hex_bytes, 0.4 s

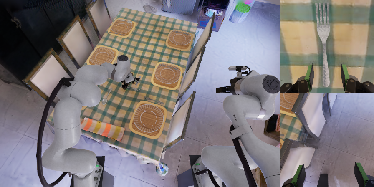R 470 825 504, 0 88 48, 100 -2 4, 88. L -121 1201 777, 1 100 -1, -31 -1 -95, 53. Camera 1225, -1 86 51, 100 1 0

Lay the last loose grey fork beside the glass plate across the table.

800800800800800800000801800866800800800656
